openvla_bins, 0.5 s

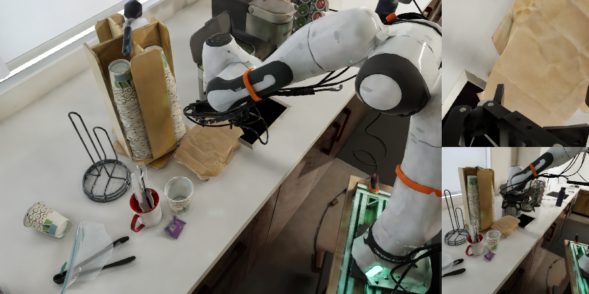R -12 -69 1160, -2 60 80, -100 -8 3, 88. Camera 1026, 0 -62 -79

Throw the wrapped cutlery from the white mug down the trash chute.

93 149 90 131 115 111 254
